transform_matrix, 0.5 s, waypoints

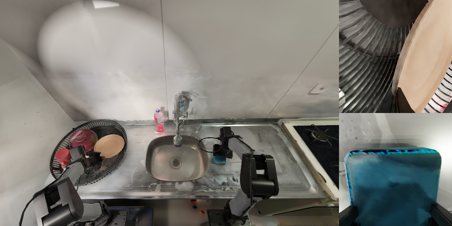R 331 -337 155, 15 -4 -99, -20 -98 0, 63. L 307 415 183, 59 -9 -80, 80 -11 59, 3. Camera -59 -40 1013, 66 3 -75, 0 -100 -3
right matrix: 0.967 -0.205 0.152 0.331 -0.201 -0.979 -0.036 -0.337 0.156 0.004 -0.988 0.155; gripper: 0.063
left matrix: 0.144 0.796 0.587 0.307 0.989 -0.109 -0.095 0.415 -0.012 0.595 -0.804 0.183; gripper: 0.003

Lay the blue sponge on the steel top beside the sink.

right matrix: 0.967 -0.206 0.154 0.332 -0.202 -0.979 -0.038 -0.337 0.158 0.005 -0.987 0.155; gripper: 0.094
left gripper: 0.026
